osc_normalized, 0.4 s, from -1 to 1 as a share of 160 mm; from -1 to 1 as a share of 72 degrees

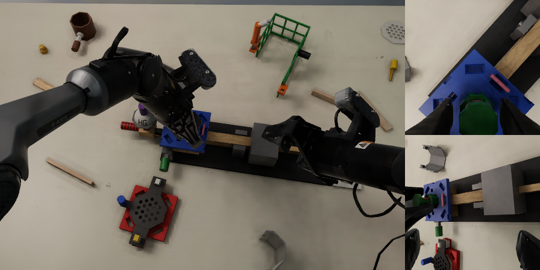R 246 -127 158, 49 51 -71, -22 -71 -67, 90. L 332 42 94, 18 -30 -94, -85 -53 1, 44. Camera -4 23 705, 44 -2 -90, -1 -100 1

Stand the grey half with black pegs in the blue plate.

[0.000, 0.000, 0.000, 0.000, 0.000, 0.000, -0.79, -0.022, 0.045, 0.121, 0.000, 0.000, 0.000, 0.12]
